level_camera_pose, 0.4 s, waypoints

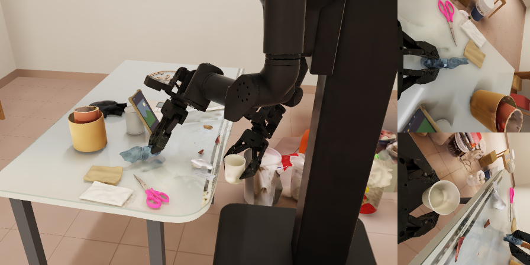R 116 777 1075, -55 65 -53, -70 0 72, 63. L -144 651 1032, -50 81 -31, -34 14 93, 18. Camera 678, 0 49 87, 100 0 0
R529694519445565447430500572063 L464663508450581469466514593018

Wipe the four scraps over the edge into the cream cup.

R528694516445565447430500572054 L464663508450581469466514593000
